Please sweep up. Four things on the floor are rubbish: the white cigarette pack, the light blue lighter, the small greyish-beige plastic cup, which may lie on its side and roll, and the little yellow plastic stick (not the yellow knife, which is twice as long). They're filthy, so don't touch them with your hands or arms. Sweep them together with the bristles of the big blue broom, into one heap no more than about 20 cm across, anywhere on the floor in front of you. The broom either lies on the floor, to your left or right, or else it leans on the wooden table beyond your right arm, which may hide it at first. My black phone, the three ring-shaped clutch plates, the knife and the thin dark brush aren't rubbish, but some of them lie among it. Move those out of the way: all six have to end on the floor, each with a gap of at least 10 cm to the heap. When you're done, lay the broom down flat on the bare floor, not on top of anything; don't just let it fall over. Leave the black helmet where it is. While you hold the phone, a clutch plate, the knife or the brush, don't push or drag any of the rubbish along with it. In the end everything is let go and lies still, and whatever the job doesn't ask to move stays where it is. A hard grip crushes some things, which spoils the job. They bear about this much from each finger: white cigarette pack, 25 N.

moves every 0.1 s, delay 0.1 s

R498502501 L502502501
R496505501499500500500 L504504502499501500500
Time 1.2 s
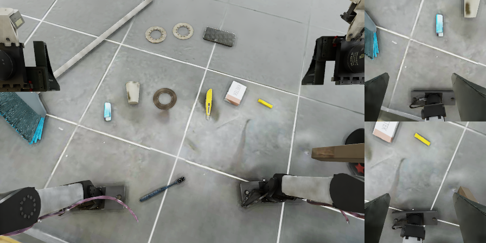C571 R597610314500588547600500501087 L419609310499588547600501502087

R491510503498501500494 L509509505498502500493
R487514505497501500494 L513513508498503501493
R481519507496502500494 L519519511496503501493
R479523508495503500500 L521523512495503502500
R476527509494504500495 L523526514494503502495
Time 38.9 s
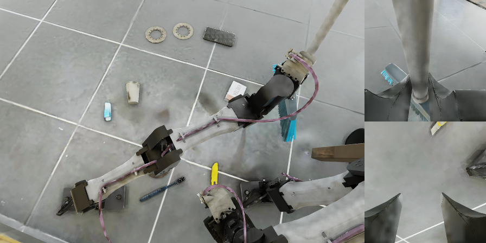C571 R540660222486597521582500557052 L600629333576496565563482425020

L501498499
hold
hold
L499502502
L499503502
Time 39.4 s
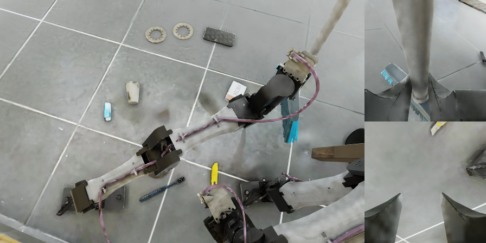C571 R540660222486597521582500557052 L601628333577495563562482423020

L499502502
L499502502
L499502501
L499502501
L499502501
L500502501
L500502501
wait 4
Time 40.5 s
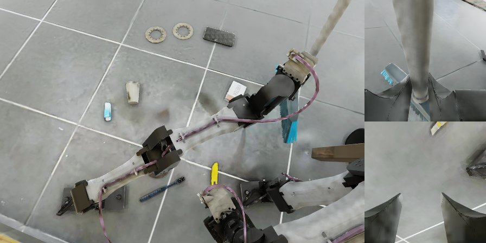C571 R540660222486597521582500557052 L601629333577496563562482424020

hold
hold
hold
hold
hold
hold
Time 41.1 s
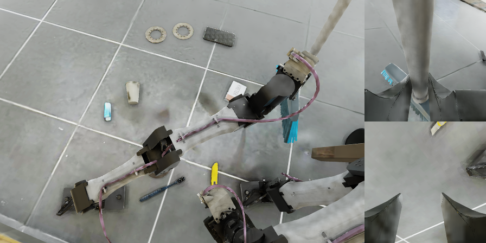C571 R540660222486597521582500557052 L601629333577496563562482424020

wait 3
L499503500
L499506500
L500509500
L499511499
L499509499
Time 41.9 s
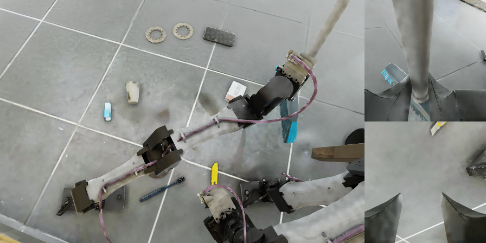C571 R540660222486597521582500557052 L601630333577495563562481423020

L498510499
L498508499
L498504499
L497500499
L497501499
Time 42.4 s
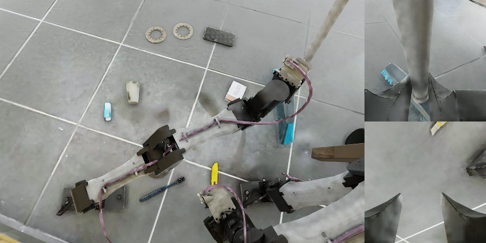C571 R540660222486597521582500557052 L602636333577496563562482424020

L497503498
L497501498
L497503499
L497506499
L497507498
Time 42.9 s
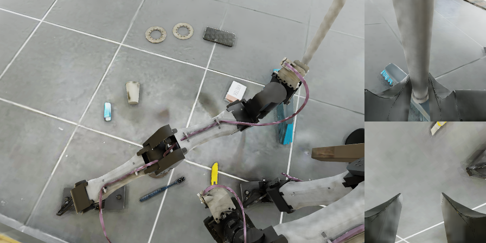C571 R540660222486597521582500557052 L602637333577494563562482423020

L497510498
L497512498
L500500500500500500490
hold
hold
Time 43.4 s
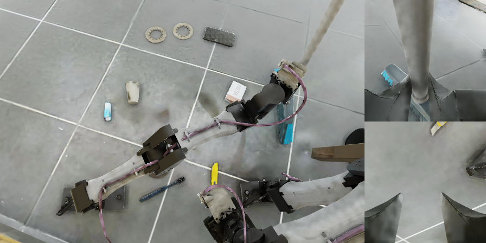C571 R540660222486597521582500557052 L602637333577493563561481423020

hold
L500496500
L500492500
L500493500
L500495500
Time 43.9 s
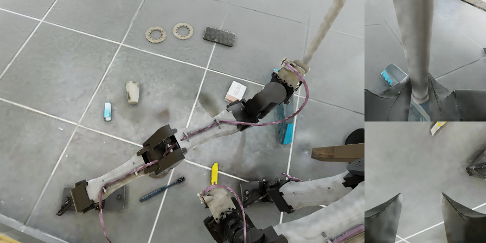C571 R540660222486597521582500557052 L602636333577494563561481423020

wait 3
L500501500
L500504500
L498508500499500501490
L497513500
L494516498498500505490
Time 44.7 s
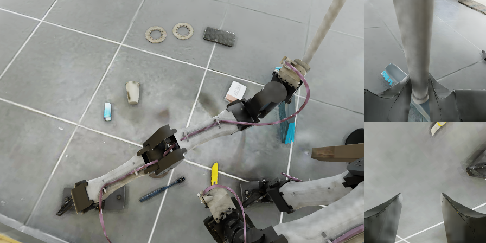C571 R540660222486597521582500557052 L602636333577492563561481423020

L491512496499500508490
L488507495499500510490
L485506495499500512490
L482505496500500514490
L481505497501500516490
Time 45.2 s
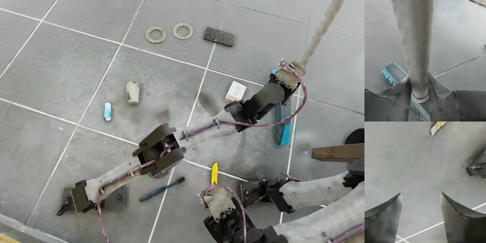C571 R540660222486597521582500557052 L599637332577497563562483423020

L479505497502500517490
L476506499502500517490
L471506500502499516490
L466506502502499515490
L464506504502498512490
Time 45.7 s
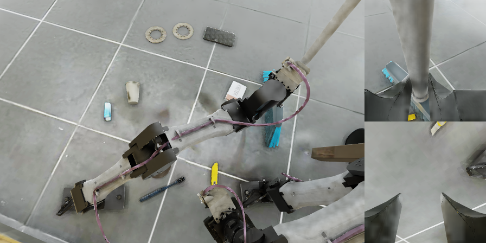C571 R540660222486597521582500557052 L594636329578507562563492422020

L465507506502498509490
L466507506502498507490
L466506506501498507490
L459506505501498507490
L453506505501499507490
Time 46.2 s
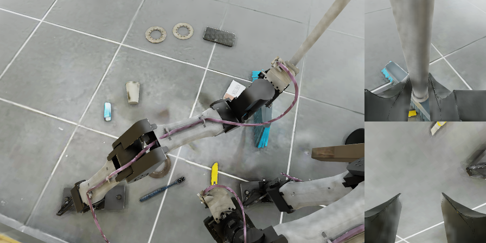C571 R540660222486597521582500557052 L583636329577510563563495423020

L447506505501499506490
L446506505501499506490
L447506503501499506490
L449506502501499506490
L451505500501500505490
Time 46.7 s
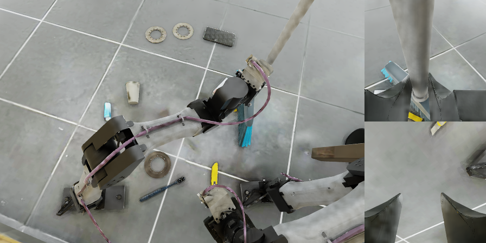C571 R540660222486597521582500557052 L566636330576511564564496424020

L452505500501500505490
L454505500501500504490
L455505499501500504490
L456505498501501504490
L458505497501501504490
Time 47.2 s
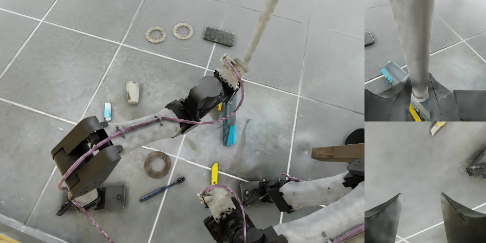C571 R540660222486597521582500557052 L551636331575512565565496424021

L466505497501501504490
L471505497501501504490
L474504496501501504490
L474505496501500504490
L476504497501500503490
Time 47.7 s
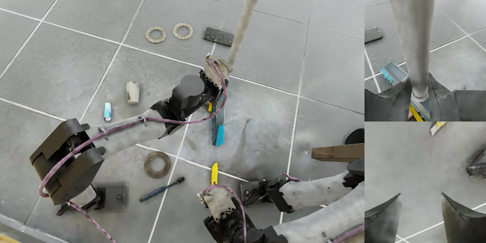C571 R540660222486597521582500557052 L543636331576512564565496424021

L478504497501500503490
L481504497501500503490
L481504497501500503490
L480504497501500503490
L479504497501500503490
